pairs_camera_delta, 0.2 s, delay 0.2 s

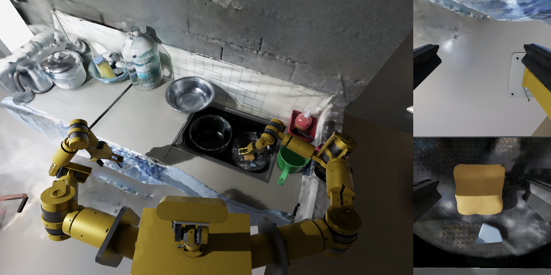R 259 96 1419, -4 24 97, 100 -6 5, 91. L -489 149 1232, 1 52 85, 100 4 -4, 91. Camera 1330, 1 -54 -84

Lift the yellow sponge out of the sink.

R: position x=+0 y=+5 z=+5 rotation rx=-0.5 ry=+0.0 rz=-0.4 | L: position x=+0 y=+0 z=+0
